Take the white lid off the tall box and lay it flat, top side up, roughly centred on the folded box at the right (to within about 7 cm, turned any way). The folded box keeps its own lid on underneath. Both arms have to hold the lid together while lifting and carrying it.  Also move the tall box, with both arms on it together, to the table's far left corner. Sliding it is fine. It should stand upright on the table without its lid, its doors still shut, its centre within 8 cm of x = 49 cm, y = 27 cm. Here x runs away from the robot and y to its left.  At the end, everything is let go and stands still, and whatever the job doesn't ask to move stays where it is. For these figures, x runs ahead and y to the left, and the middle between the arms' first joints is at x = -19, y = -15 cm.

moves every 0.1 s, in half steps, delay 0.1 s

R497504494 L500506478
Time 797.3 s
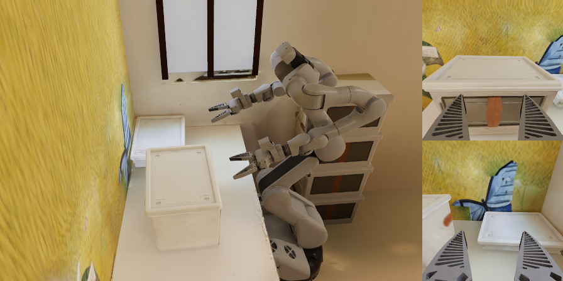C534 R498770708410543491490500600118e660718701 L525767578406535493491498600118e679697592

R495508487502498500500 L503512454
R492512483 L504520440498502500500
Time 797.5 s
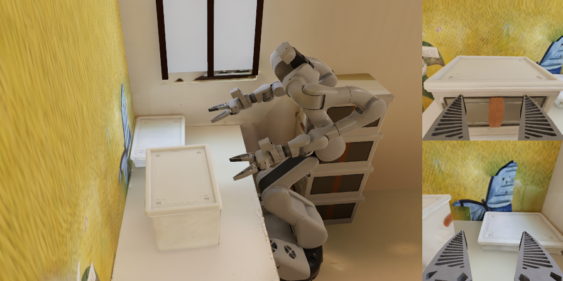C534 R498771707410542491490499599119e660718701 L525768575406534493491498600118e679697592

R490514481504496500500 L503522434
R490512483 L502518444498504500500
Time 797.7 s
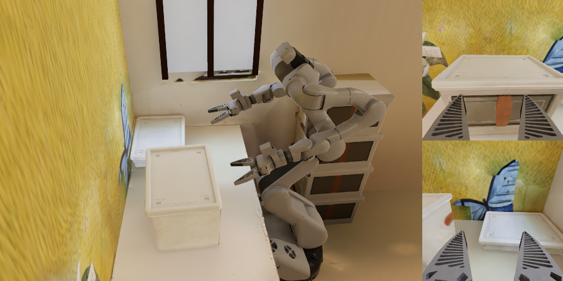C534 R497772705410542491489498599119e660719701 L526769568406534493492499600118e678699590

R490512481502498498500 L500518446e493520467
R490514479502496498500 L500522438498502500500
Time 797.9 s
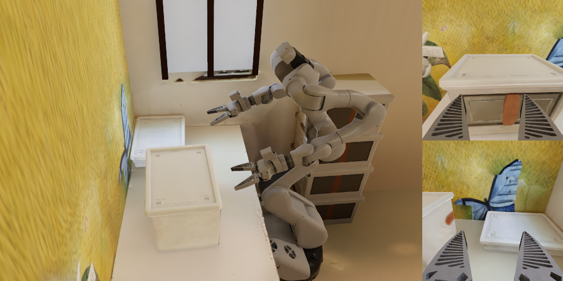C534 R496773703410543490488498599119e659721702 L526771562406534493493499600118e678700587

R488512477 L499526434498504500500
R491510485502498500500 L498516458
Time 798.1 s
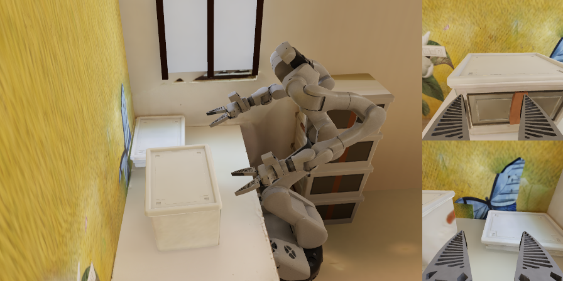C534 R495774701410543489487497599119e658723702 L526773555406534494494500600118e677702584

R491510485504498500500 L496516457
R490514479504496500500 L498522443498502498500
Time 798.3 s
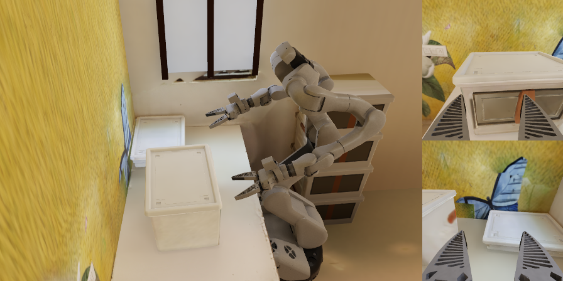C534 R494775700410543489486496599119e657724703 L526775551406534495494501600118e676704581

R487516474504496500500 L499526432496504498500
R490512483 L496516457
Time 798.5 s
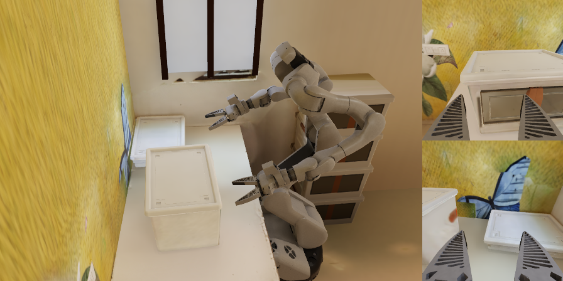C534 R493776697411543488485495599119e657726703 L526777544407535495495502600118e675706579

R490512481504496500500 L494518457
R489516475504496498500 L494522443498502502500
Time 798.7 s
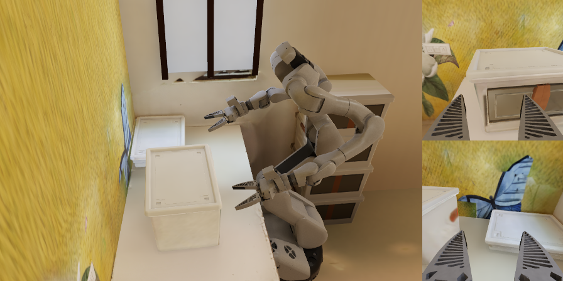C534 R492777695411543488484494598119e656727704 L526779540407536495496502600118e674708576

R485518470504496498500 L493524431496504502500
R488512483 L491512455
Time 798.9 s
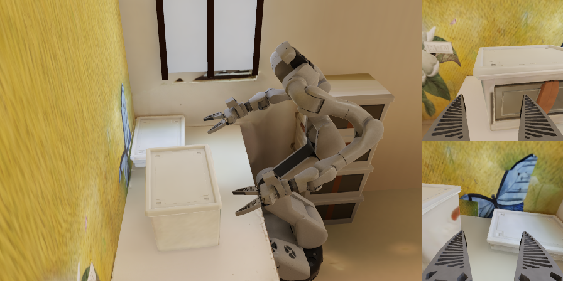C534 R491779692411544487482493598119e654729704 L526782534407536496497503600118e673711573

R488514481504496500500 L488514457
R485518470504496500500 L486520444498504500500
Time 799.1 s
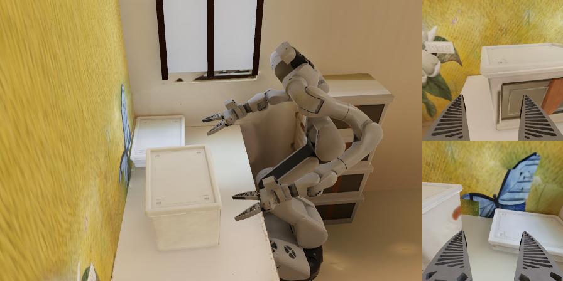C534 R490780690411544487481492598119e653731704 L526784529407535496498504600118e671713570

R482522464506494501500 L483524432496504500500
R486514478 L486512456
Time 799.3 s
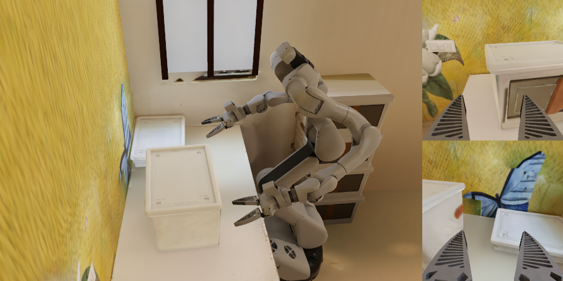C534 R489782687412544486480491597119e651734704 L525786523407536497499505600118e668715567

R485516474504496500500 L480514458496504502500
R482522462506494499500 L475522447496506502500
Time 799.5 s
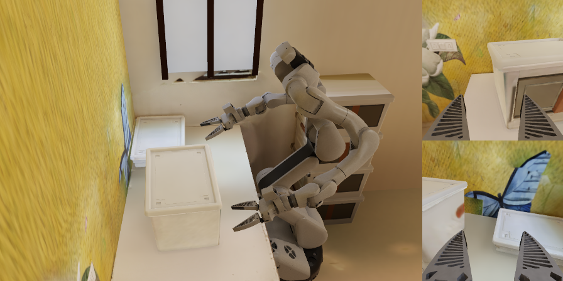C534 R487784685412544485478489597119e650736705 L524788519407536498500506600118e666718563

R478526456506494499500 L468524436494506501500
R483516474 L476512457496504502500
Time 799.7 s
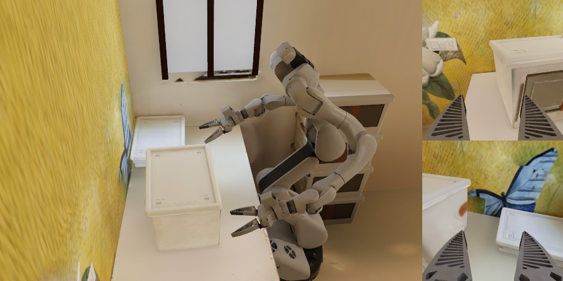C534 R485786680412545484476488596119e647738705 L522791513407536499501507600118e662721560

R481520470506496501500 L466512464494504501500
R477528453508492501500 L454520459494506501500
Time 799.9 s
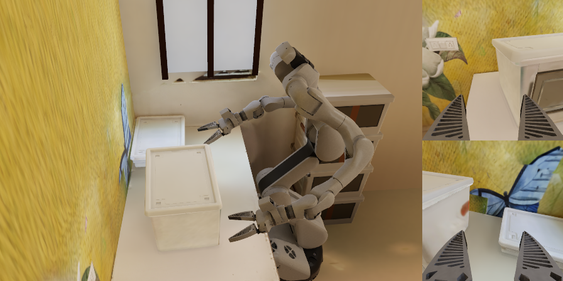C534 R484788677413546483475486596119e645741704 L519793509407536499503508600118e658723556

R471532447508490501500 L444524458494508501500
R479520468506494501500 L459512472494506501500
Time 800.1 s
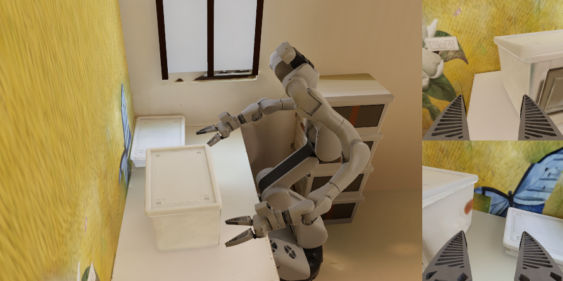C534 R482791672413546482472484595119e642744704 L515796505407536501504510599118e654726553

R483516472504496500500 L457504486496504502500
R483518470504496500500 L457506491496504500500
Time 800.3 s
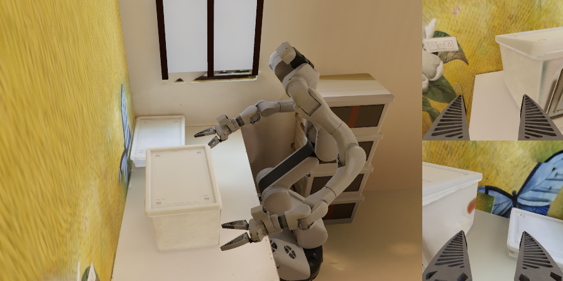C534 R480793668414546481470482594119e639747704 L511797502407536501506512599118e650728550

R483518470504496500500 L457506491
R484514476504498500500 L465506490498502500500
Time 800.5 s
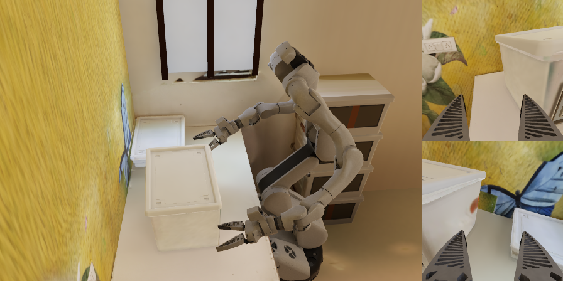C534 R478795665414547480468481593119e637748703 L507797502407536502507513599118e647729548

R488510485 L475506491
R491506489502498500500 L478504496498502500500
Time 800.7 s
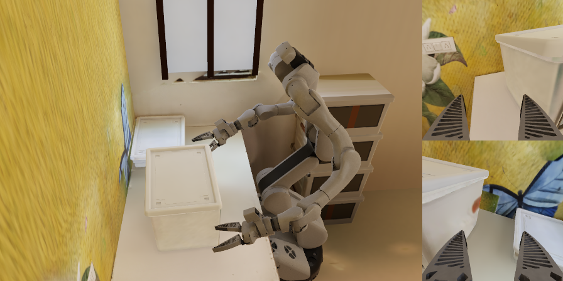C534 R477796663414547480468480593119e635750703 L504798501407536502508513599118e644730546

R493506491 L482504500
R495506489502498498500 L484502500
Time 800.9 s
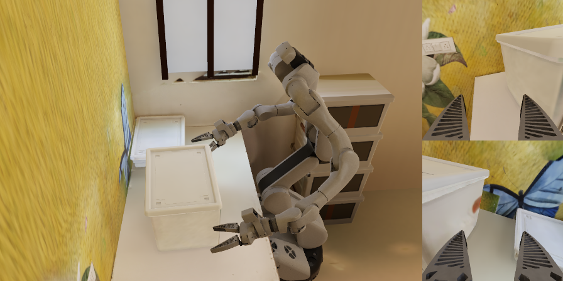C534 R476796662414547480467480592119e634750702 L502798500407536503508514599118e643731545

R495506489 L486504501498502500500
R495504491502498500500 L488504499
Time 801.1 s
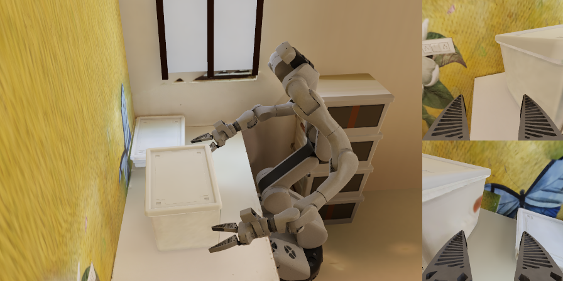C534 R476797661414548479467480592119e634751702 L501798501407536503509514599118e642731545

R495504491 L488502499
R497504492 L488500501
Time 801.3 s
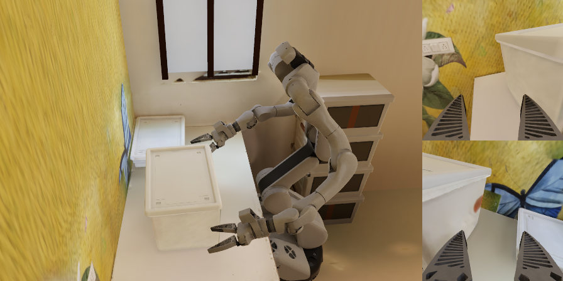C534 R476798660415548479466479592119e633751702 L500798500407536503509515598118e641731545

R497502492 L488502501
R496498496 L492502499
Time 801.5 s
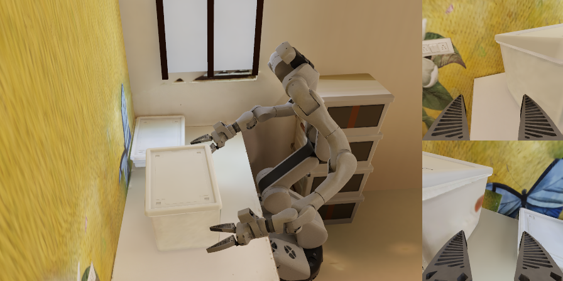C534 R476798660415548479466479592119e633752702 L498798501407536504509515598118e640732544

R496496498 L498504498
R496496500 L500504498
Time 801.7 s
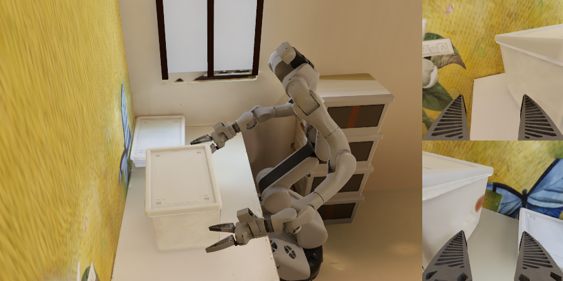C534 R475799659415548479466479592119e632752701 L498798501407535504509515598118e640732544

R496496500 L500504498
L500504498
L500504498
hold
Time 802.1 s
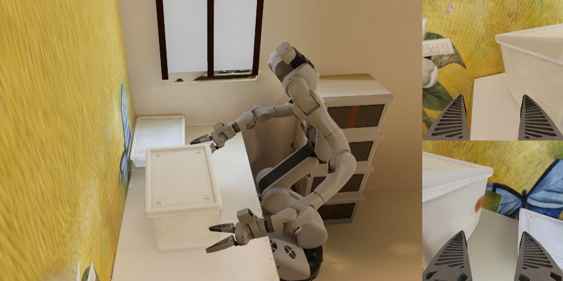C534 R475798659415548479466479592119e632752701 L498798500407536503509515598118e640732544

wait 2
R502502484 L499502514
R505502470 L497502526
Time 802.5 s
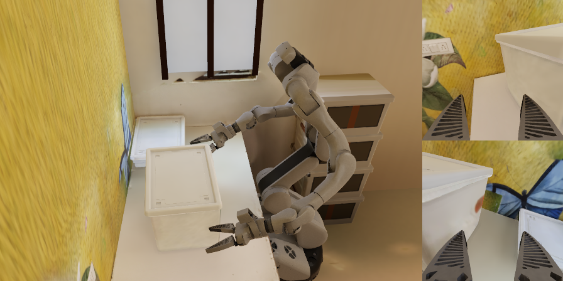C534 R475798658415547479466479592119e632752701 L498798501407536503509515598118e640732544

R503502468 L499502532
R503504474 L501502530
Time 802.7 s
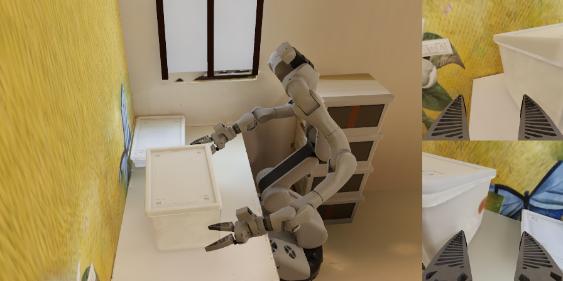C534 R476798655414547479466479592119e632752700 L497798503407536503509515598118e640732545

R502502480 L502502524
R502502484 L502502520
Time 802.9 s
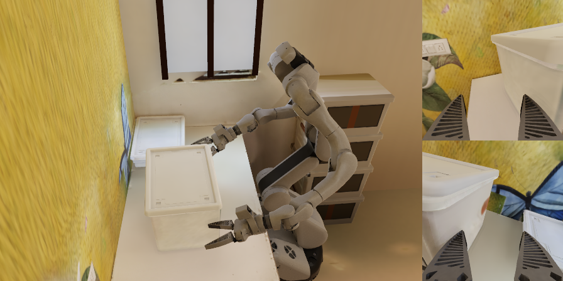C534 R476798652414547479466479592119e632752699 L497799506407536503509515598118e641732546

R501502490 L500502516
R503504488 L501502514
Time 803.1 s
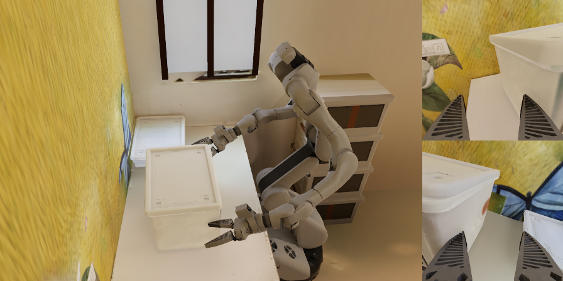C534 R476798652414547480466478592119e632752698 L497799507407536503509515598118e642732546

R500504484 L499502506
R496502481500496498500 L498502502
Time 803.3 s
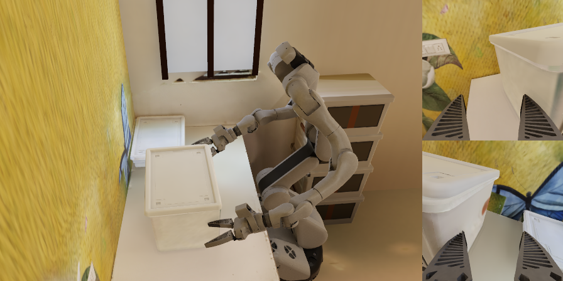C534 R476798651414547480467478592118e631752698 L497799507407536502508516598118e642732546

R493502473 L493500493
R489502469 L489500489500500498500
